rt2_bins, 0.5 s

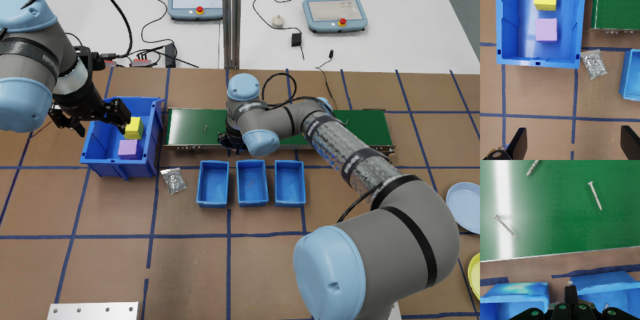R 568 -36 25, 0 0 -100, -10 -100 0, 1. L 461 277 306, 1 -1 -100, 6 -100 1, 88. Camera 77 -17 915, 46 -3 -89, -1 -100 2

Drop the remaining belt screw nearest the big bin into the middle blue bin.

0 98 111 119 128 128 125 255 128 128 128 128 128 128 0
